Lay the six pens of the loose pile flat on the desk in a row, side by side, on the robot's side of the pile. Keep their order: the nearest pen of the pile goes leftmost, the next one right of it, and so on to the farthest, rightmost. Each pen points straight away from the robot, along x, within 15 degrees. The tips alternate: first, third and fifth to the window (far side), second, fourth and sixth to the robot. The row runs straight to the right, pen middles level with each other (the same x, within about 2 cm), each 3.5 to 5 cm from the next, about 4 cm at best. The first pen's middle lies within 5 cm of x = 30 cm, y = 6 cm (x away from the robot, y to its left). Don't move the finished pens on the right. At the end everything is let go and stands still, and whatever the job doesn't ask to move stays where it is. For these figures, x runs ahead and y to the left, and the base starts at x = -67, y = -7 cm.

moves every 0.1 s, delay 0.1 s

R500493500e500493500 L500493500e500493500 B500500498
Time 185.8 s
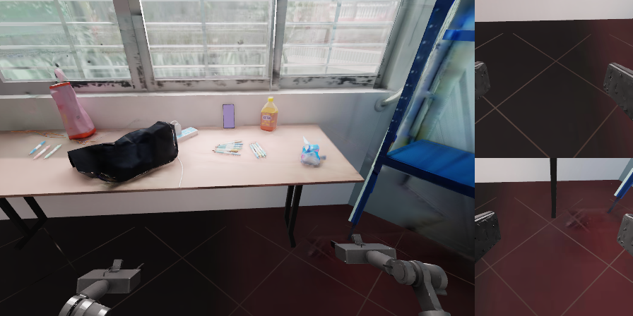C533 R611697391498567575600500502094e617657254 L397709373498567574600501501094e394659235 E500534

R499485500e500486500 L498487499e500486499
R499481500e499482500 L498484499e500482499
R499481500e499482500 L499483499e500482499
R499481500e500482500 L499483499e499482499
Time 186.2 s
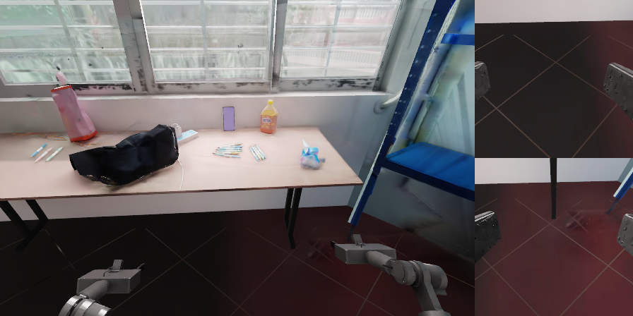C533 R606697394499567575600500501094e612657257 L393709377499567574600501501094e389659239 E500534

R500482500e500482500 L499483499e499482499
R500482500e500482500 L498483499e500482500
R499482500e500482500 L498483499e500482499
R499481500e500482500 L499483500e500482500
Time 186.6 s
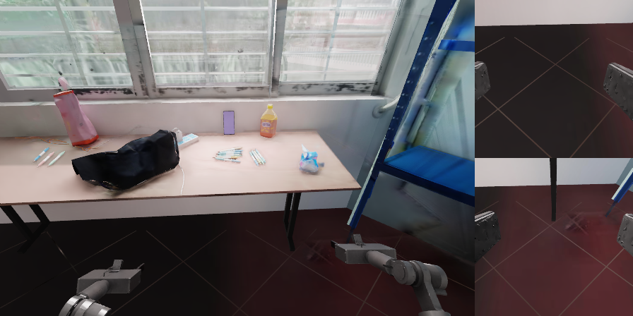C534 R609694392499566575600500502094e616655255 L396706374499567574600501501094e393657236 E500534

R500481500e499483500 L499483500e500482500
R500482500e499483500 L499482499e500482499
R499482499e500482500 L499482499e500482499
R499481499e500482500 L499483499e500482500
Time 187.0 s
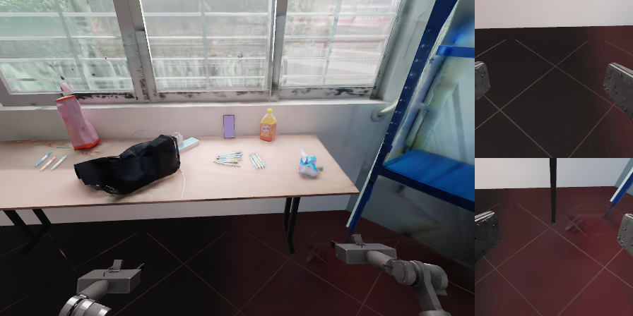C534 R607701391500566575600500501094e612662254 L393713376499567575600501500094e389664238 E500534

R499482500e500482500 L499483499e500482500
R500482500e500482500 L498483499e500482500
R500481500e500482500 L498483500e500482500
R499482500e500482500 L499483500e500482500
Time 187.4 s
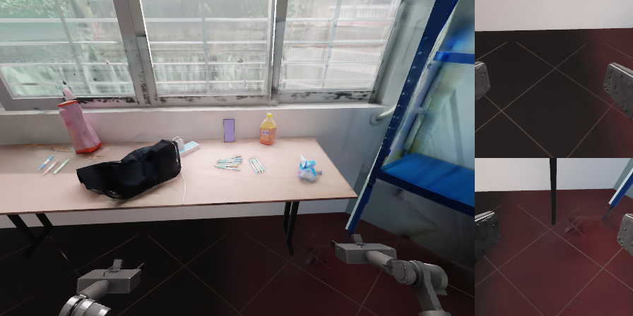C534 R607700392500566575600500500094e611661255 L393712378500567575600501500094e388663240 E500534

R499481500e500482500 L499483499e499482500
R500481500e499483500 L499483499e499482499
R500482500e499483500 L499483500e500483500
R499489500e500489500 L499490500e500489500
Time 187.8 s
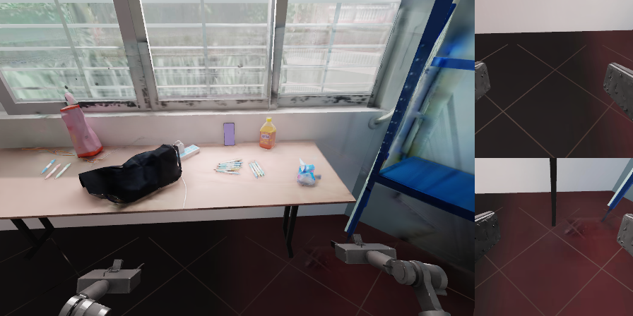C534 R611696391500566575600500500094e615658254 L397708377500567574600501500094e391660239 E500534

R499496500e500496500 L499497499e500496499
Re500499500 Le500499499
Re500499500 Le500499499
Re500499500 Le500499500
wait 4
R502493497497497498460
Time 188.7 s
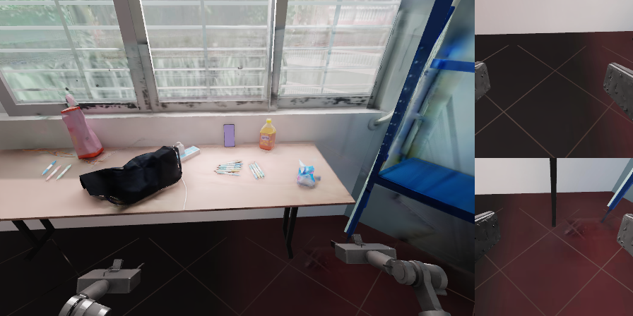C534 R608701391499566575600500500094e614661256 L394713376499567575600501500094e389664238 E500534

R503486495494493497460
R507471492488487494460
R510459488483481492462
R513445487479476489476
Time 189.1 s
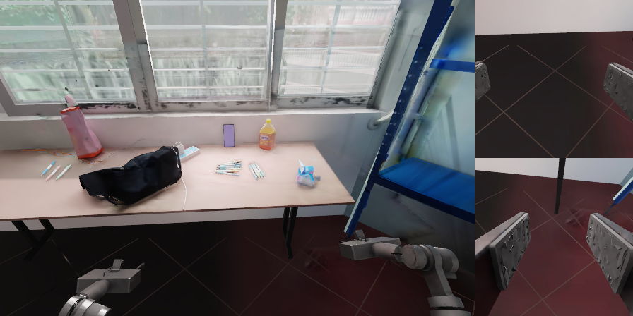C534 R609691387492579561598494520029e622654268 L394713376499567575600501500094e389664238 E500534

R515439484476473488492
R516435484476473487500
R515435483475473487500
R513442486478476489500
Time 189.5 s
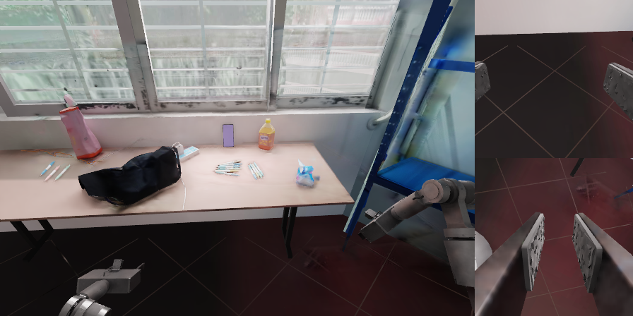C534 R615667378491597522578493562022e634635296 L394713376499567575600501500094e389664238 E500534

R512448489481479491500
R508465491487485493500
R505475496492491496500
R502489498496496498500
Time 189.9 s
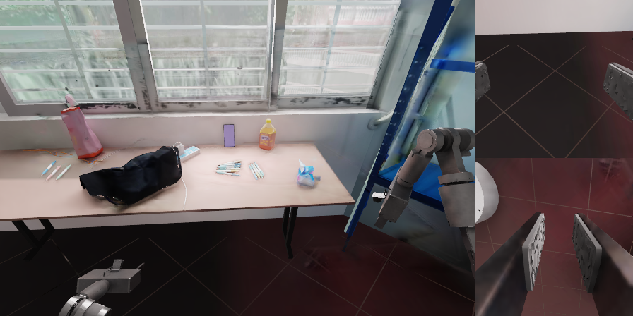C534 R619651374499600500561500579021e635618312 L394713376499567575600501500094e389664238 E500534

R500496500e495499503
hold
hold
hold
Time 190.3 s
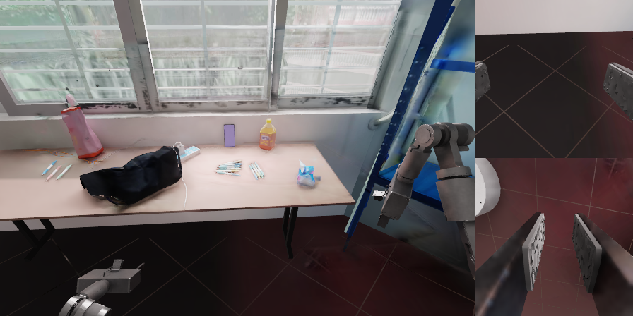C534 R619650374500600500561500579021e634616315 L394713376499567575600501500094e389664238 E500534

hold
B505500505
B510500510
B515500514
B518500515
B519500518
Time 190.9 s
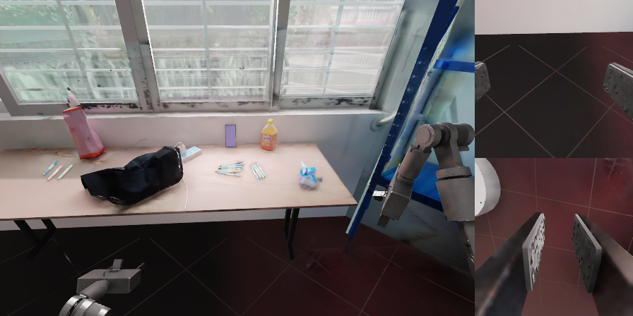C534 R620649378499600500560500580021e636614318 L396711376498567575600501502094e394663237 E500534

B519500518
B519500518
B519500519
B518500519
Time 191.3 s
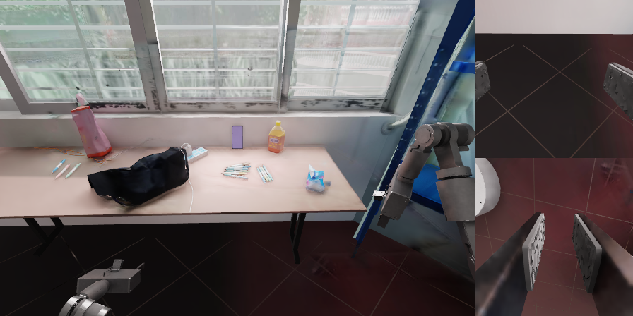C534 R619650377500600500560500580021e635616318 L394713375498567575600501502094e392664237 E500534

B518500519
B518500518
B519500518
B519500518
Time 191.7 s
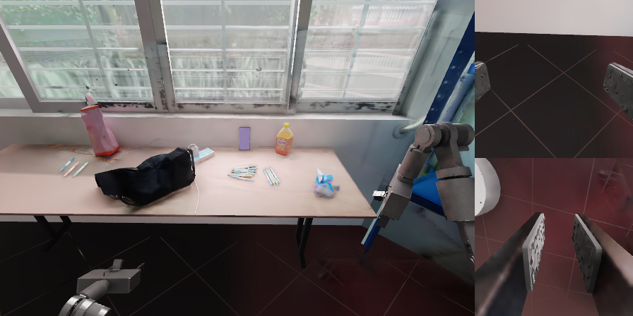C534 R619649378500600500560500580021e634615318 L394712376498567575600501502094e391663238 E500534

B519500519
B519500519
B519500519
B519501519
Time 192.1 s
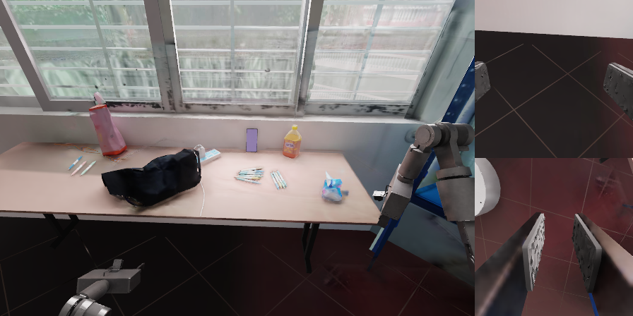C534 R617648376499600500561500580021e632614316 L392711377499567575600501501094e388662238 E500534

B518501518
B518501518
B518501518
B519500519
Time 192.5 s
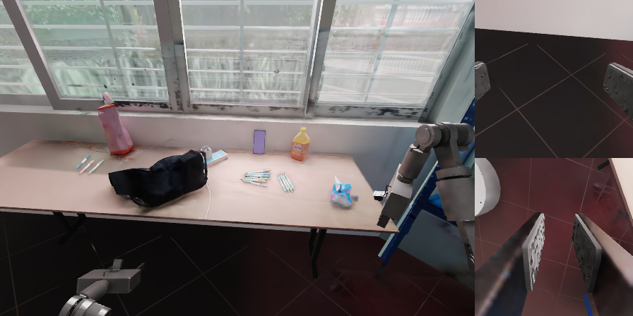C535 R619653376500600500558500581021e635618317 L394715371497567575600501503094e394666233 E500534

B519500519
B519500519
B519500519
B519501518
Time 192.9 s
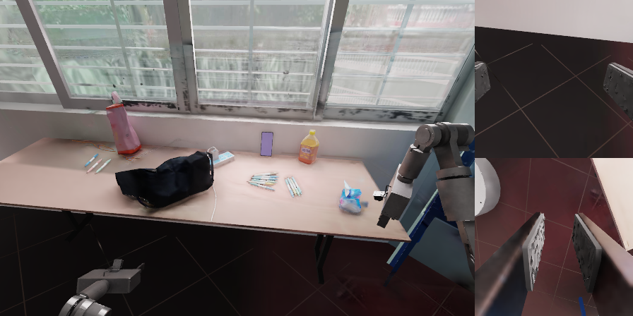C534 R616648375500600500561500580021e631614315 L391710375499567575600501501094e388662237 E500534

B519501518
B519501518
B518500518
B518500519
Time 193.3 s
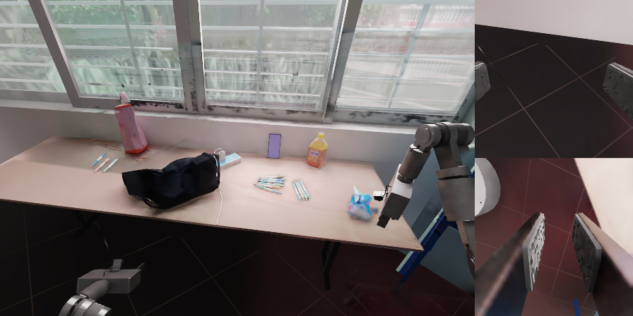C534 R618648379499600500560500580021e633614319 L393711377498567575600501502094e390662239 E500534

B518500519
B519500519
B519501519
B519501518
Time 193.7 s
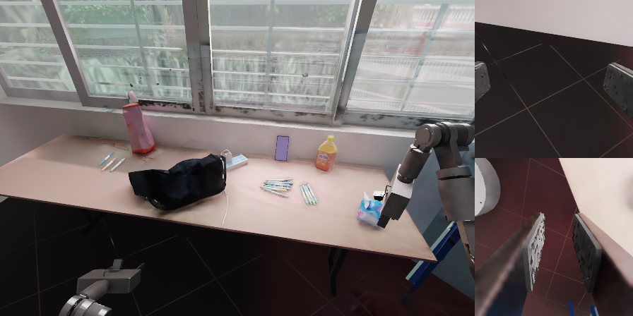C534 R615648378499600500560500580021e630614318 L390711377498567575600501502094e387662239 E500534

B519501518
B519500518
B519500519
B519500519
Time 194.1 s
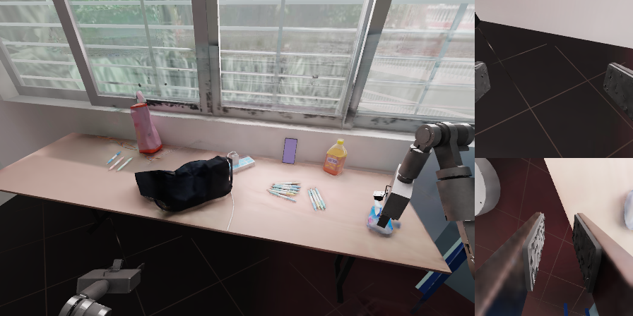C534 R612652375499600500560500580021e628618315 L388715373498567575600501502094e385666235 E500534

B519500519
B519500519
B519500518
B519501518
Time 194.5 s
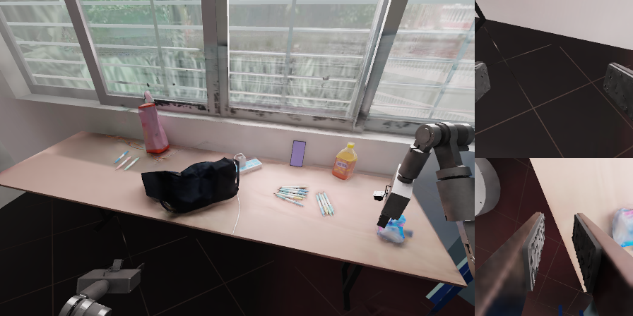C534 R617651378500600500560500580021e633617318 L392714377498567575600501501094e389665239 E500534

B519501518
B518501519
B518500519
B518500519
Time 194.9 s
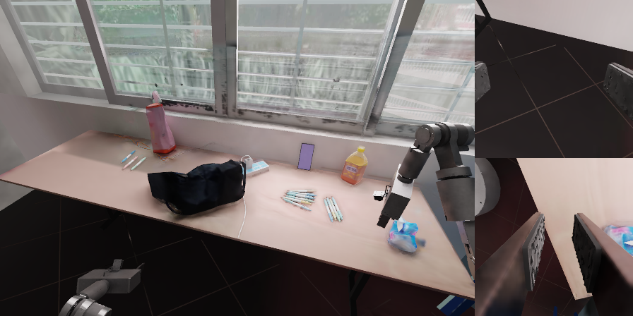C533 R615647379499600500560500580021e630613319 L390710378498567575600501502094e387661240 E500534

B519500519
B519500518
B519500518
B519500519
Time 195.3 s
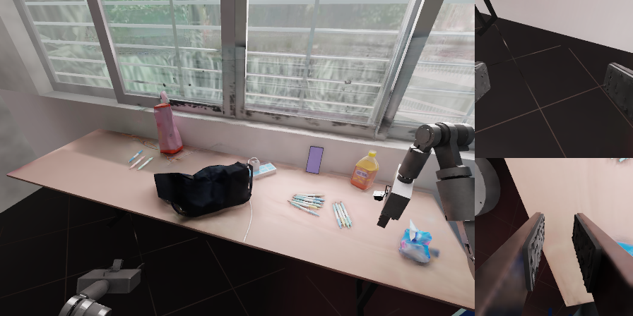C533 R620648381499600500560500580021e636614322 L395711379498567575600501502094e393662241 E500534

B519501519
B519501519
B519501519
B519500518
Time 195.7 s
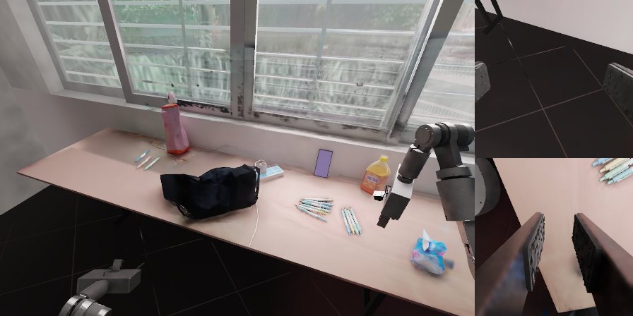C533 R617646377500600500561500579021e632612316 L392709379500567575600501500094e387660241 E500534

B519500518
B519500518
B519500518
B519500518
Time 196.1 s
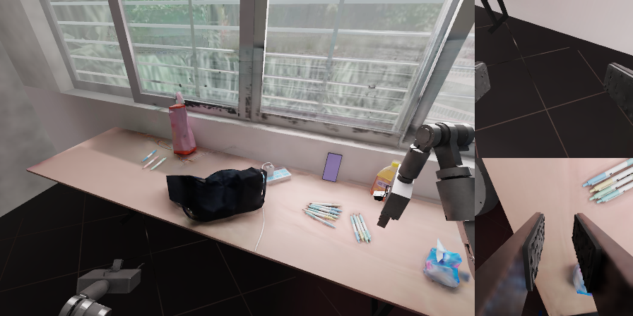C533 R617648381499600500559500580021e633614322 L392711378498567575600501502094e391662240 E500534

B519500519
B519500519
B519500519
B519501519
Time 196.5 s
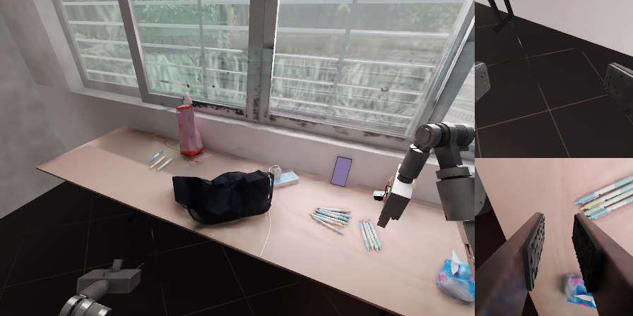C534 R618650379499600500560500580021e633616319 L393713378498567575600501502094e390664240 E500534

B519501519
B519501518
B519500518
B519500518
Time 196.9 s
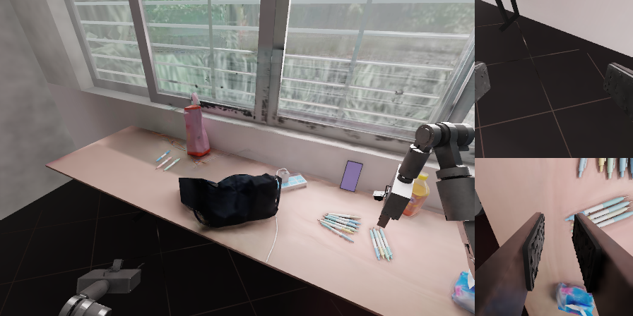C533 R619649377500600500561500579021e634615317 L394712378499567575600501500094e390663240 E500534

B519500519
B519500519
B519500519
B519500519
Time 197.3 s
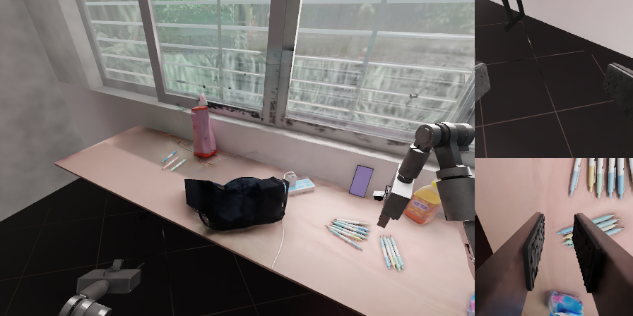C534 R615647376500600500560500580021e631613317 L391710377499567575600501501094e387661238 E500534

B519500518
B519500518
B519500518
B519500519
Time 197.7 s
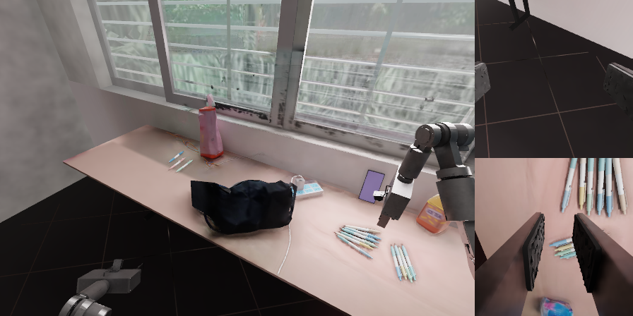C533 R624646380499600500559500581021e641612321 L399709375497567575600501503094e399660237 E500534

B519500519
B519500519
B519500519
B514501514
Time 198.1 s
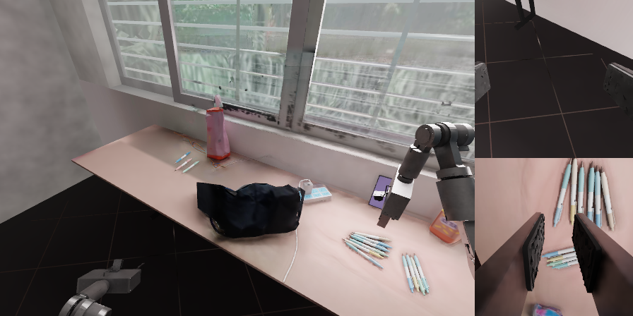C534 R617647378499600500560500580021e632613318 L392710377498567575600501502094e389661239 E500534

B509501508
hold
hold
hold
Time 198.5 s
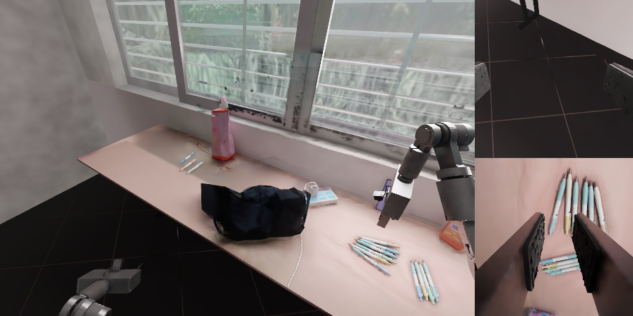C533 R622648380500600500561500579021e637613320 L397710381499567575600501500094e393662243 E498535

hold
hold
E287552
E287552
E329521
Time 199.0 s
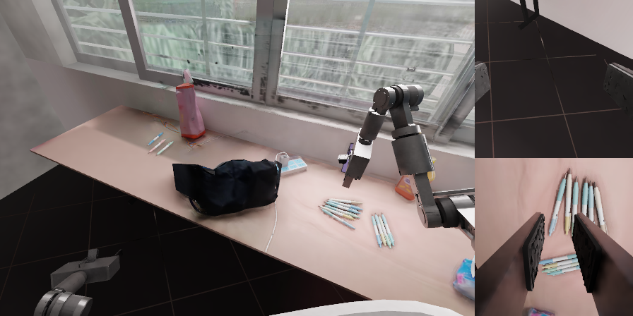C539 R599650390499600500548500587021e623616333 L376713358488567574599501515094e393664221 E483541

E400501
E470500
hold
hold
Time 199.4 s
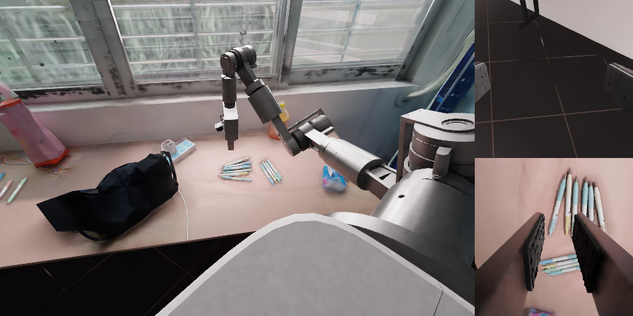C544 R493650415500600500492500600021e544616380 L324713266449567555574501567094e414664160 E458544

R501505500500502500500
R502511500500503500500
R505524500500505500500
R508534500500508500500
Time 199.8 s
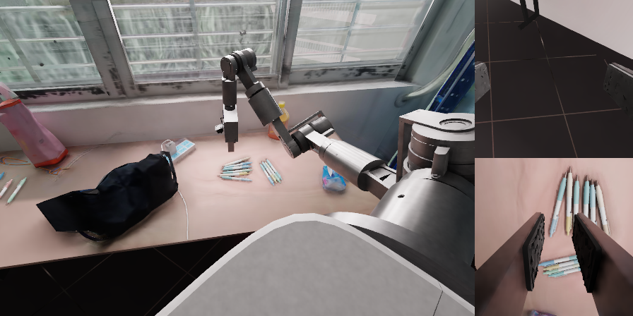C544 R493655415499600500496500600021e546620378 L324713265449567555574501567094e414664160 E458544

R509544499500510500500
R509549498500510500500e510528480
R508552498499508499500e509527479
R507552498499507500500
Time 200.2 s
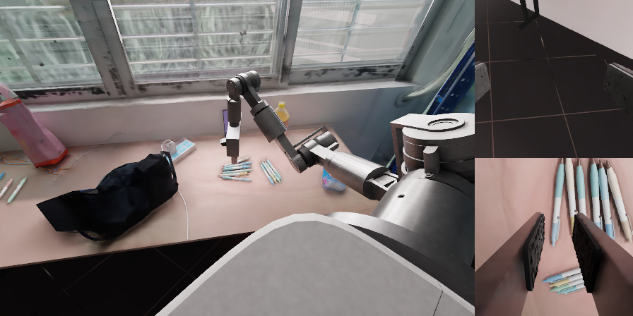C544 R497675415500600500510500599021e550629372 L324713266449567555574501567094e414664160 E458544

R504545499500504500500
R503540499
R501528499
R501518499
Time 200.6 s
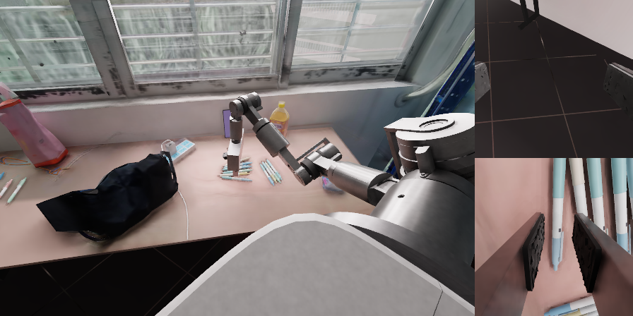C544 R498691414500600500515500599021e553635367 L324713265449567555574501567094e414664160 E458544

R500507500
hold
hold
hold
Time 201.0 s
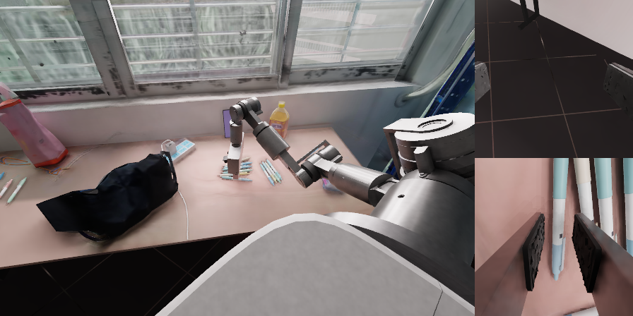C544 R498693415499600500514500599021e553636366 L324713265449567555574501567094e414664160 E458544

R500504498
R499508497
R499505498
R500504500
R500506500
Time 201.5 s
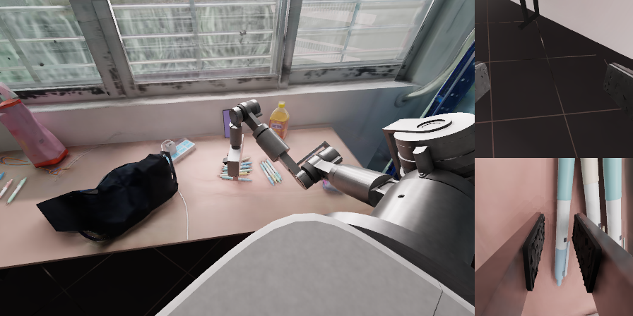C544 R498695414499600500514500599021e554637365 L324713265449567555574501567094e414664160 E458544

R500508500
R500508500
R500504500500500500486
R500500500500500500486
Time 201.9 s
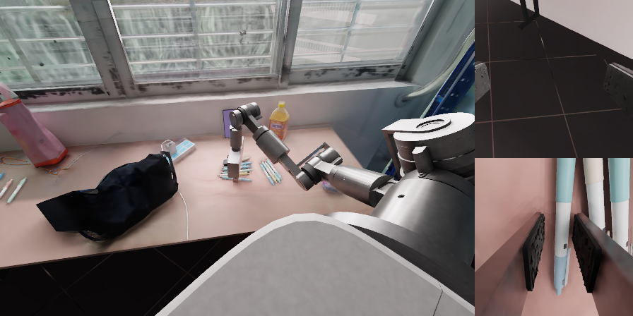C544 R498698414499600500514500599011e554638364 L324713265449567555574501567094e414664160 E458544

hold
hold
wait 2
R500496500
R500491500
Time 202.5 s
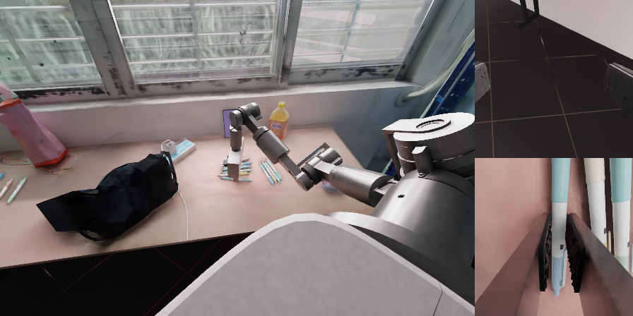C544 R498698414500600500514500599010e553637365 L324713265449567555574501567094e414664160 E458544

R498483497500503500500
R497478495500506500500
R491478485500517500500
R486479476500528500500
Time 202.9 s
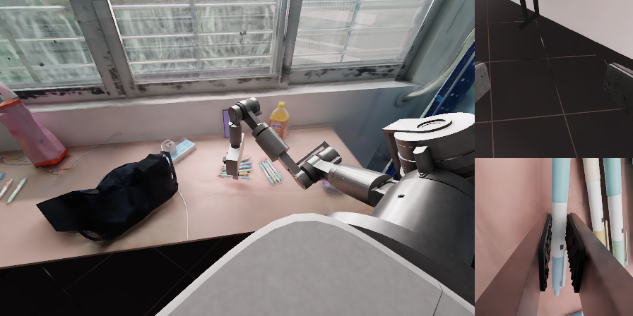C544 R496689411500600500528500596010e550638363 L324713266449567555574501567094e414664160 E458544

R479487465500537500500
R476495459500544500500
R475504456500546501500
R475510456500546501500
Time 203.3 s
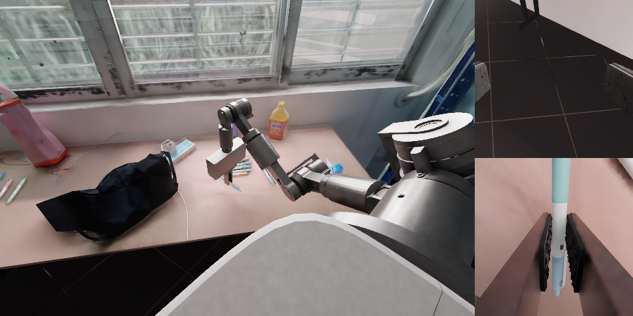C544 R487686396500600501580500560010e541642353 L324713265449567555574501567094e414664160 E458544

R478516460499540500500
R481518465499534500500
R488518478500522500500
R493518487500511500500
